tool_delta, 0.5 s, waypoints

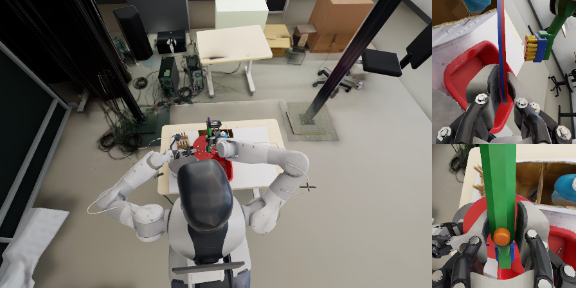R -44 984 597, -44 59 67, 90 34 29, 28. L -132 1063 546, 89 25 37, 41 -78 -47, 7. Camera 1294, 0 87 49, 100 0 0

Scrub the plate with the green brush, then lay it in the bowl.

R494494518500500500472 L500500500500500500493
